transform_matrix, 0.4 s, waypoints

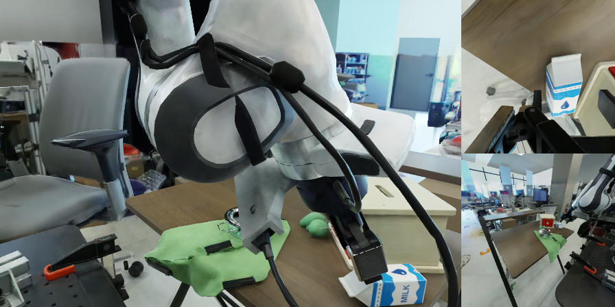R 592 -141 79, 48 -8 -87, 52 83 21, 62. Camera 254 -325 309, 56 78 -26, 81 -58 0
matrix: -0.706 0.516 0.484 0.592 0.553 0.830 -0.078 -0.141 -0.442 0.212 -0.871 0.079; gripper: 0.062

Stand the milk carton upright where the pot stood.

matrix: -0.701 0.511 0.498 0.601 0.545 0.834 -0.089 -0.142 -0.461 0.209 -0.863 0.077
